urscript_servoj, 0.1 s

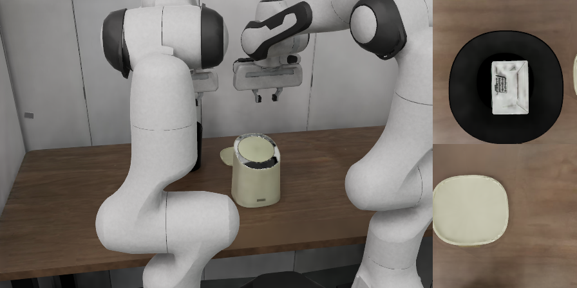R joints -4 -1 14 -121 0 121 61, 530 -153 223, 0 0 -100, -10 -100 0, 38. L joints -14 8 -1 -111 0 119 35, 566 91 221, 0 0 -100, -10 -99 0, 63. Camera -704 366 782, 84 -25 -47, -28 -96 0
servoj([-0.0621, -0.0112, 0.2412, -2.1197, 0.0020, 2.1081, 1.0631]) # right
rq_move(132) # right
servoj([-0.2506, 0.1337, -0.0202, -1.9390, 0.0008, 2.0709, 0.6135]) # left
rq_move(50) # left

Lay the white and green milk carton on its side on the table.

rq_move(131) # right
servoj([-0.2500, 0.2080, -0.0191, -1.9251, 0.0037, 2.1315, 0.6102]) # left
